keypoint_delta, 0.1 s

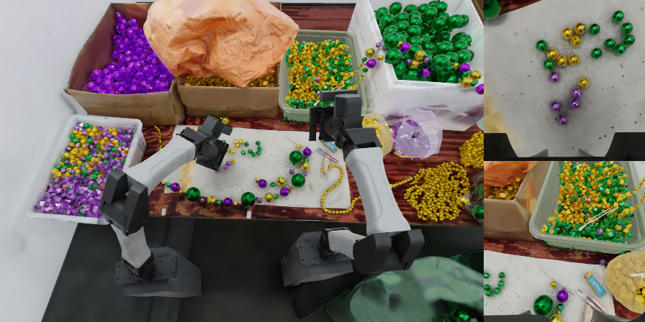R 246 725 481, -5 66 75, 100 -1 7, 73. L -121 876 430, 16 94 31, 91 -2 -40, 36. Camera 958, -2 89 46, 100 2 0

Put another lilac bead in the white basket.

R500500500 L510526506500500505490499505
